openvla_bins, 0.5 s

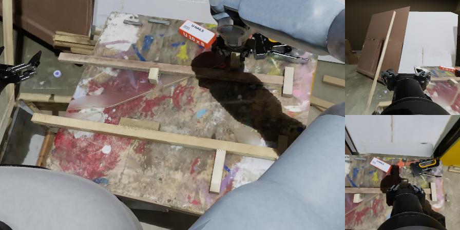R 170 -149 981, 17 22 96, 97 13 -20, 24. L -383 -169 933, 22 -71 67, 97 14 -18, 103. Camera 850, -12 -46 -88

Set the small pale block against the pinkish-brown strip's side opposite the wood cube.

129 131 134 128 129 130 0 128 128 128 128 128 128 255
